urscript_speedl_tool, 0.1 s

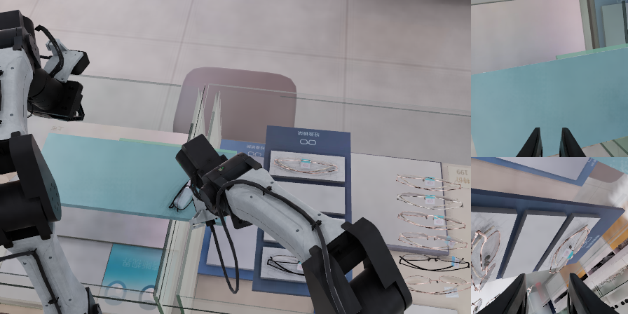R 42 862 469, 33 82 48, -30 -38 87, 30. L -306 807 614, 23 94 25, 95 -15 -29, 15. Camera 976, 0 84 54, 100 0 0

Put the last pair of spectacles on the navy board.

speedl(in_tool([0.090, 0.103, -0.008, -0.02, 0.15, -0.67]), a=5) # right
rq_move(176) # right
speedl(in_tool([0.000, 0.000, 0.000, 0.00, 0.00, 0.00]), a=5) # left
rq_move(213) # left
